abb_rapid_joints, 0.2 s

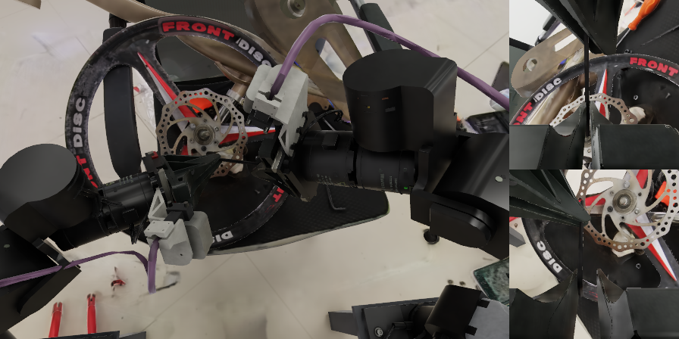R joints 44 68 52 -17 -16 -13, 230 -37 683, 40 76 -51, 90 -44 5, 16. L joints -41 67 26 32 29 56, 245 25 674, 34 -93 -14, -62 -11 -77, 3. Camera 57 3 1044, 42 -8 -90, -9 -99 5
T_ROB_R: MoveAbsJ [43.9,67.6,52.2,-16.8,-15.7,-13.0], vmax, fine, tool0;
T_ROB_R: g_MoveTo 16.2;
T_ROB_L: MoveAbsJ [-40.6,66.9,26.1,31.7,28.8,55.9], vmax, fine, tool0;
T_ROB_L: g_MoveTo 3.5;

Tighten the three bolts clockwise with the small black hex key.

T_ROB_R: MoveAbsJ [42.7,64.7,44.4,-7.1,-19.8,-10.0], vmax, fine, tool0;
T_ROB_R: g_MoveTo 16.4;
T_ROB_L: g_MoveTo 0.0;
